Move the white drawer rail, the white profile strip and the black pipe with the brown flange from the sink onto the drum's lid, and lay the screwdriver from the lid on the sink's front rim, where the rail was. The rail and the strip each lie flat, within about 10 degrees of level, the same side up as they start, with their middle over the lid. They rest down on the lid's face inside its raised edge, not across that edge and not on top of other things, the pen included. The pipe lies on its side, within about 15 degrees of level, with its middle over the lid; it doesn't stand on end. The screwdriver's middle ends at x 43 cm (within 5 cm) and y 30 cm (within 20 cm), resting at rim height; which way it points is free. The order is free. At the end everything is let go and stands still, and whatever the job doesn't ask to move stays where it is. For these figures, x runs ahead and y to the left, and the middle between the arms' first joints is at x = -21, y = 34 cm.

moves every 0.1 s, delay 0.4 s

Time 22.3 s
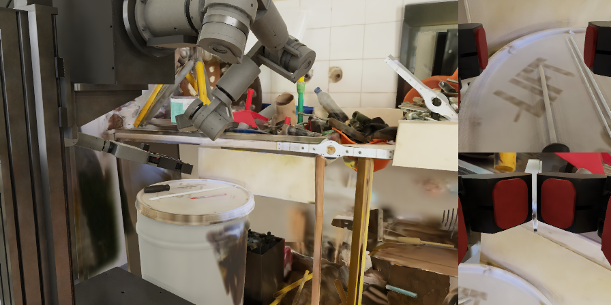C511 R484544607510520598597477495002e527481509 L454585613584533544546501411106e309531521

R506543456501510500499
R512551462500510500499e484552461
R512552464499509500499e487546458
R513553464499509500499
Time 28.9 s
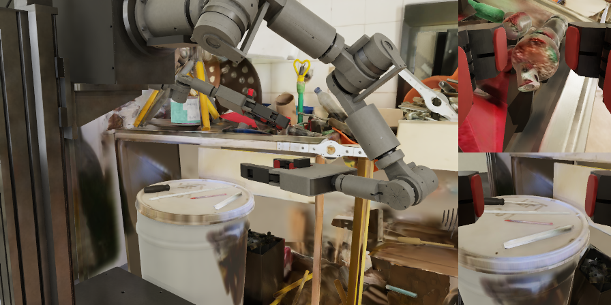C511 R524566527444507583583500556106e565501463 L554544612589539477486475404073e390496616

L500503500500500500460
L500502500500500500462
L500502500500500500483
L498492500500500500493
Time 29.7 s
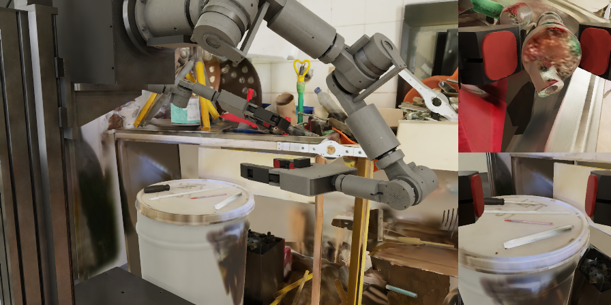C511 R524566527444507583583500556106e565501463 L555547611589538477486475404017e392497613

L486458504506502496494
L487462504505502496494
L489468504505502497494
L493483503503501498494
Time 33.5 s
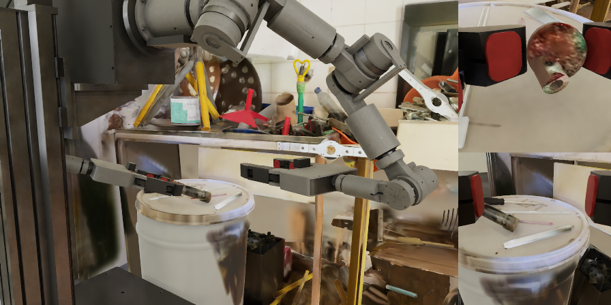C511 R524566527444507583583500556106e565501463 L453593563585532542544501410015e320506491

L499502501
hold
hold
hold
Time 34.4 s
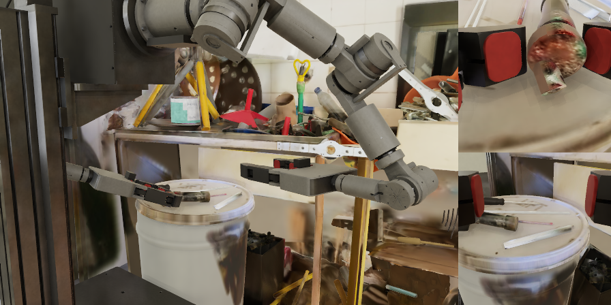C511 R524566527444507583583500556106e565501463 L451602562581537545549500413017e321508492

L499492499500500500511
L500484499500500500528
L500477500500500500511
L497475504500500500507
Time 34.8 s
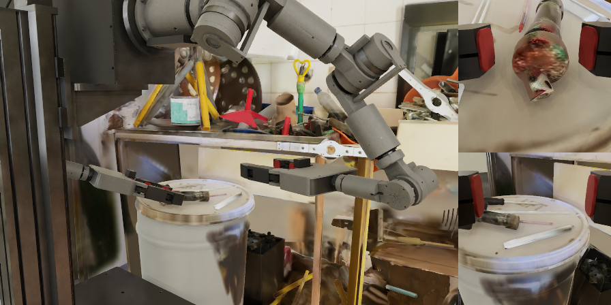C511 R524566527444507583583500556106e565501463 L452599563581536546549500413077e319507492

L494476508500501500508
L483483523e475498510
L473490536501500499500
L468497542501499498505
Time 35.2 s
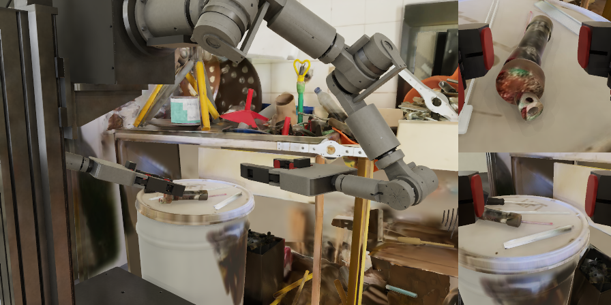C511 R524566527444507583583500556106e565501463 L452591564581535546549500413100e316504491

L467500546501499498505
L471501540501500498500
L475501534
L483503523
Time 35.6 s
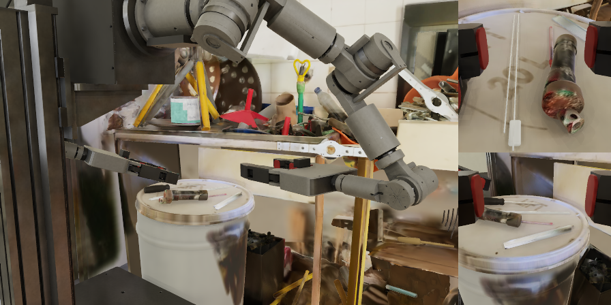C511 R524566527444507583583500556106e565501463 L443585575582534546549501413106e306503496

L491504512500500499500
L495506506
L498508502
L499505501
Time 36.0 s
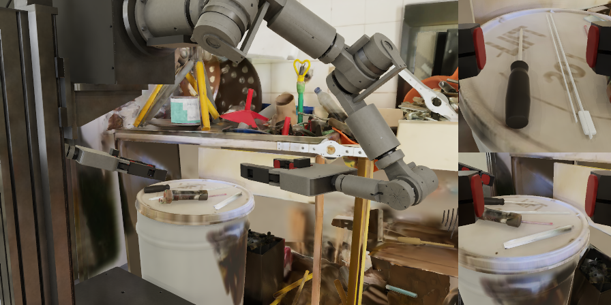C511 R524566527444507583583500556106e565501463 L431586591582532547549501413106e295508507

hold
hold
hold
L503508503504500500479
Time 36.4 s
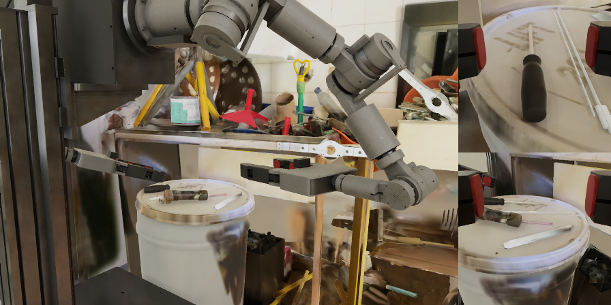C511 R524566527444507583583500556106e565501463 L429589593583532547549500413106e293510510

L507517506507499500479
L507519506504499500486
L506519504
L505516504
L504513503501500500487
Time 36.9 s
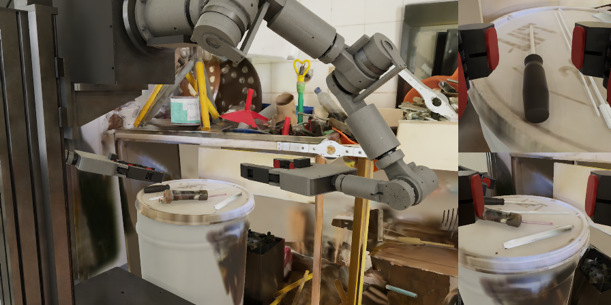C511 R524566527444507583583500556106e565501463 L430591594583530548549503413076e294513511

L502509501500500500495
L501506501500500500511
L506504504500500500460
L511502507500500500460
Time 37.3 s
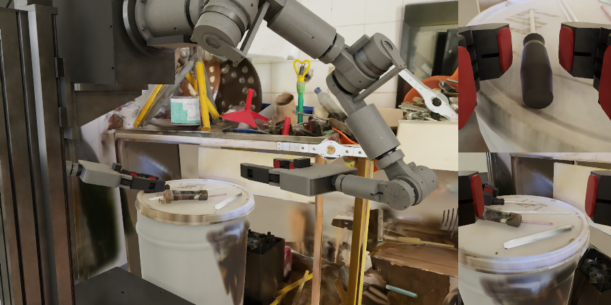C511 R524566527444507583583500556106e565501463 L432599595582529549549505413050e299519513

L513502507500500500481
L513501507
L508497505
L503494502
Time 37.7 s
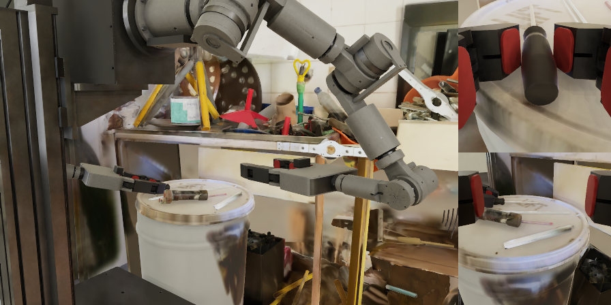C511 R524566527444507583583500556106e565501463 L434601597582529549550506413018e301522515

L501488500
L501483500
L502480500
L503478501
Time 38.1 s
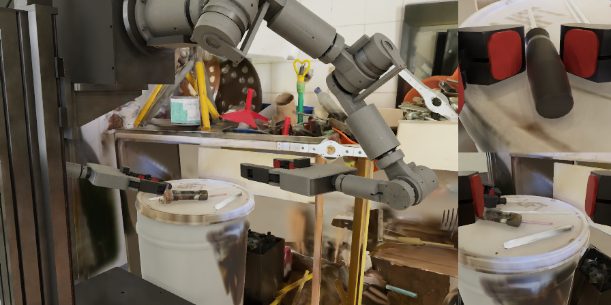C511 R524566527444507583583500556106e565501463 L438601599582529549550505413003e303524515

L502488501
L501498500
hold
hold
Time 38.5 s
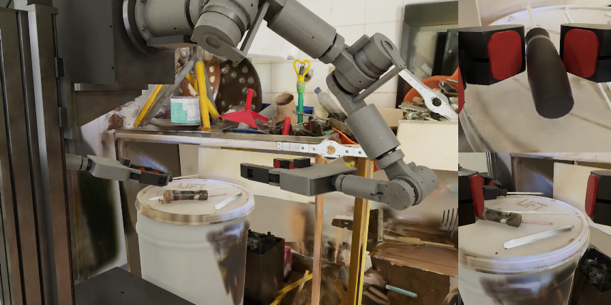C511 R524566527444507583583500556106e565501463 L439593600582528549550505414003e302521512

hold
L511494500499505498498
L522488500498510495498
L532485502498517494498
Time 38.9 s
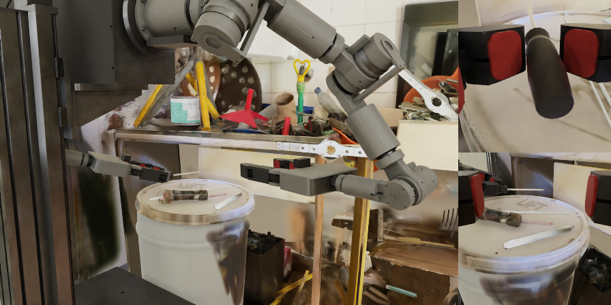C511 R524566527444507583583500556106e565501463 L439591600582528549550505414003e301521514

L540484505499523495498
L541484506501525496498
L540484507501525497498
L543478506501525497498
L546471505502525497498
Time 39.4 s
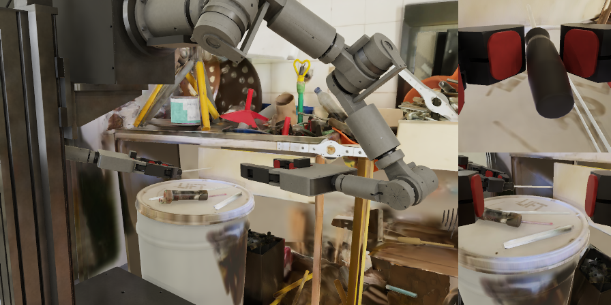C511 R524566527444507583583500556106e565501463 L450586600592524532533500405003e295527536

L545460500502522498498
L544450497502518499498
L542443494502513499498e541468545
L539441491501509500498e534471532
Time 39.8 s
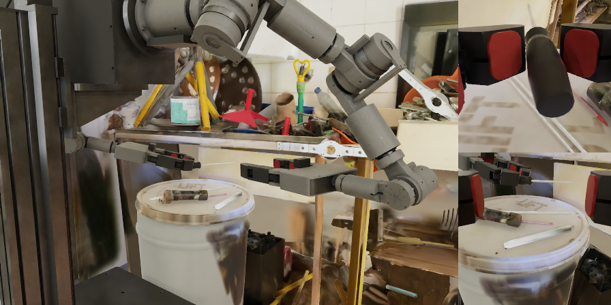C511 R524566527444507583583500556106e565501463 L469579601598519495495499400003e299526592

L542445493503509501498
L546449497504509501498
L555461505508509500498
L561474512511509500498
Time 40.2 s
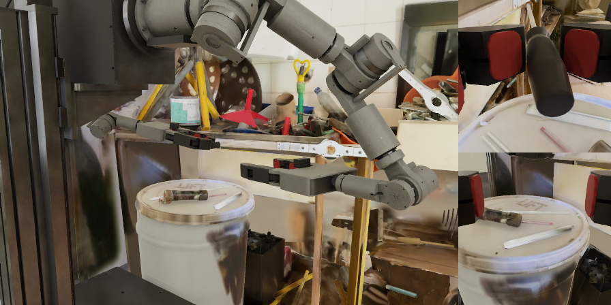C511 R524566527444507583583500556106e565501463 L487557599594518472471500404003e319511623

L561483516512508500498
L559492521513507500498
L544500515509506499498
L530508507505504500498
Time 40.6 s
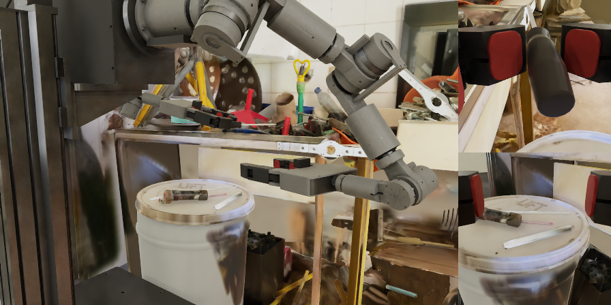C511 R524566527444507583583500556106e565501463 L508540599589523461459506409002e342501631

L516515501
L507516500e516513485
L502514500e508516488
L500513498
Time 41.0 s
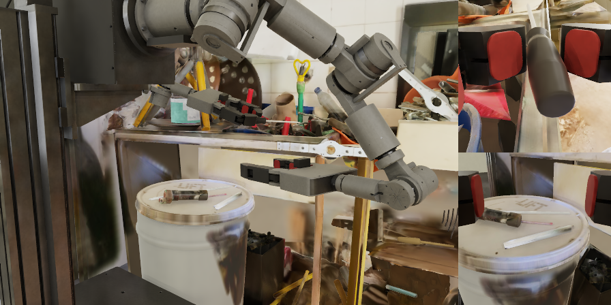C511 R524566527444507583583500556106e565501463 L530539608586529458452519415002e371494629

L499507498
hold
hold
hold
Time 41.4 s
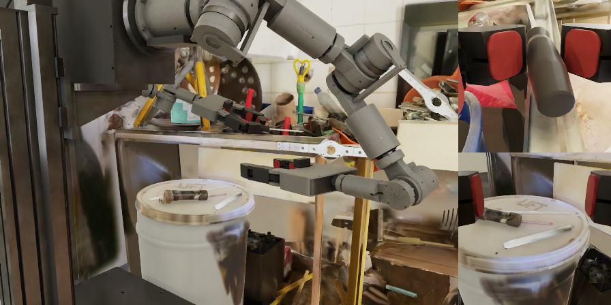C511 R524566527444507583583500556106e565501463 L533546609585530457451520415002e379496623

hold
L500499500500500499540
L500498500500500500540
L500497500500500500540
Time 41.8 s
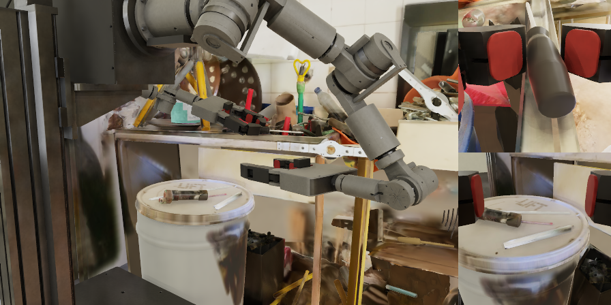C511 R524566527444507583583500556106e565501463 L533546608585530457450520416002e380497623

L500496501500500500534
L500490500500500500532
L501485500500500500518e496504500
L498479500500500500516e490504503
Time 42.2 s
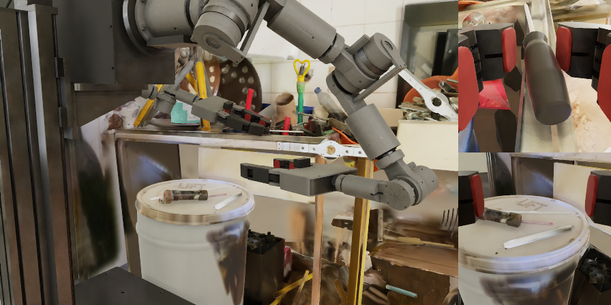C511 R524566527444507583583500556106e565501463 L533545608585529457450520416054e379497623

L495474498500499500517
L481472492494495504505
L469471488488491507508
L471482492489492507500
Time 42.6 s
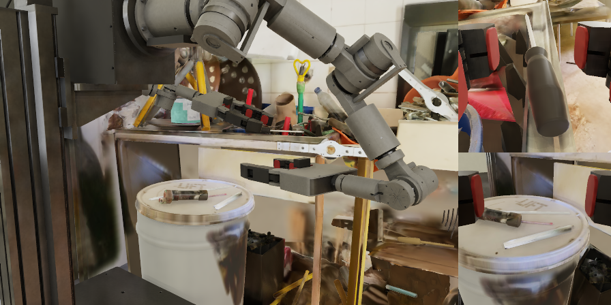C511 R524566527444507583583500556106e565501463 L533540608585529457450520416094e376497624

L478489494492494505500e469500508
L489494498496496502500e484505502
L497500501
hold
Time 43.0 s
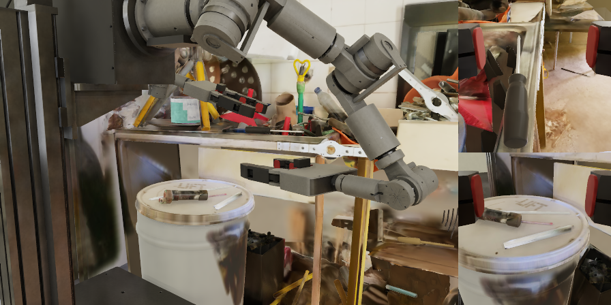C511 R524566527444507583583500556106e565501463 L524527603587530460456507410106e362496631

hold
hold
hold
hold
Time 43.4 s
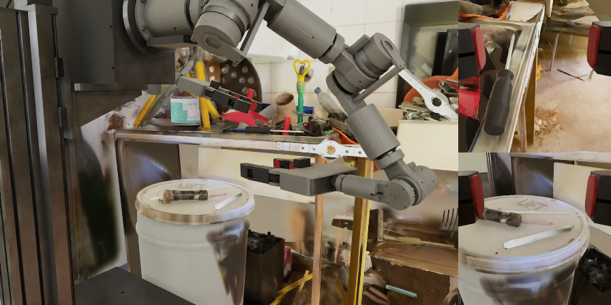C511 R524566527444507583583500556106e565501463 L520525602587531462460500408106e355496633

hold
hold
hold
hold
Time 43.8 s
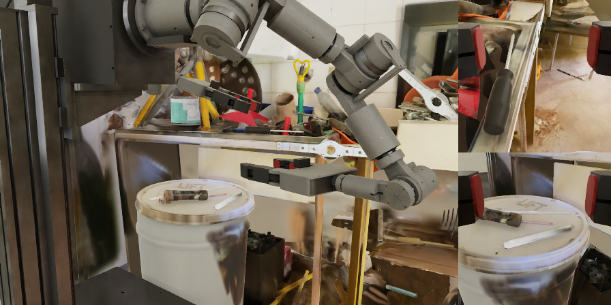C511 R524566527444507583583500556106e565501463 L520526602587531462460500408106e355496633

hold
hold
hold
hold
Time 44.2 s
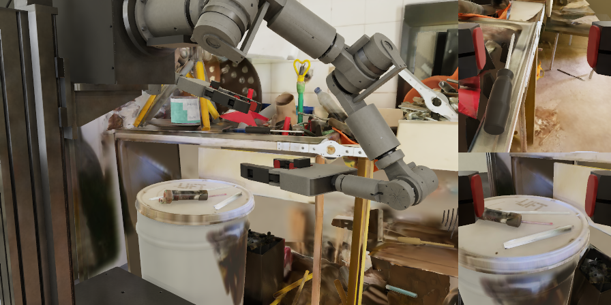C511 R524566527444507583583500556106e565501463 L520526602587531462460500408106e355496633

done
